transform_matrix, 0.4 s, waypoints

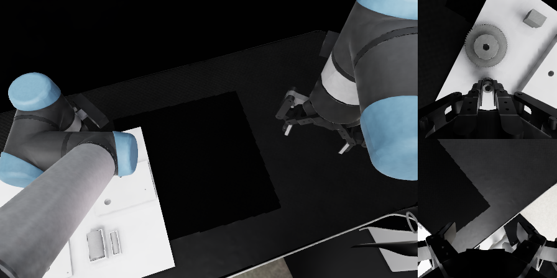R 323 -247 301, -3 0 -100, -66 -76 1, 85. L 558 192 38, 0 0 -100, -88 -48 0, 14. Camera 159 -1 775, 42 -14 -90, -32 -95 0
right matrix: 0.755 -0.655 -0.026 0.323 -0.655 -0.755 0.003 -0.247 -0.022 0.014 -1.000 0.301; gripper: 0.085
left matrix: 0.482 -0.876 0.000 0.558 -0.876 -0.482 0.002 0.192 -0.002 -0.001 -1.000 0.038; gripper: 0.014

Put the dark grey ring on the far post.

left matrix: 0.482 -0.876 0.000 0.564 -0.876 -0.482 0.002 0.209 -0.002 -0.001 -1.000 0.084; gripper: 0.000
